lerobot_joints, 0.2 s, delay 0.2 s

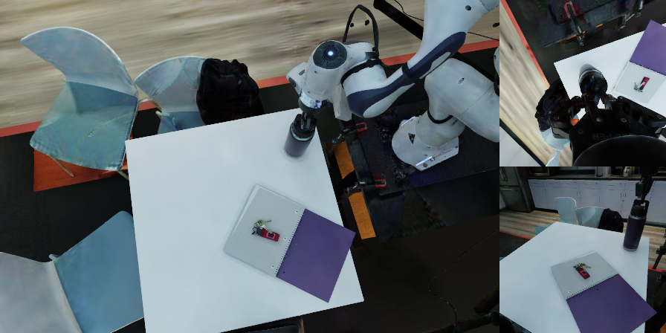R joints 32 -20 -56 -156 -27 143 20, 367 -127 268, 0 1 -100, 35 94 0, 27. Camera 633 247 1244, -6 -26 -96, -97 23 0
{"j1.pos": 32.1, "j2.pos": -20.0, "j3.pos": -55.6, "j4.pos": -156.4, "j5.pos": -27.4, "j6.pos": 142.6, "j7.pos": 19.6, "grip.pos": 31}

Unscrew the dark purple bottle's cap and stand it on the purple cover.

{"j1.pos": 32.1, "j2.pos": -20.4, "j3.pos": -55.8, "j4.pos": -156.8, "j5.pos": -28.1, "j6.pos": 142.9, "j7.pos": 18.6, "grip.pos": 0}
